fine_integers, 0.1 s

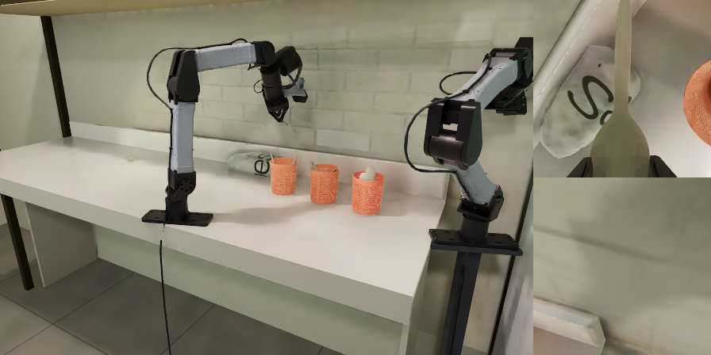R 193 -447 306, 85 -1 -53, -2 -100 -1, 98. L 295 146 260, 56 -7 -82, -78 -37 -51, 25. Camera -943 -29 478, 93 16 -33, 17 -99 -1
19254,-44705,30567,27482,-263,15168,9797,29512,14553,25959,-22648,15761,-7615,2542

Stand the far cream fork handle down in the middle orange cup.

19249,-44696,30565,27484,-258,15168,9820,25606,8409,25676,-20802,17495,-8148,0
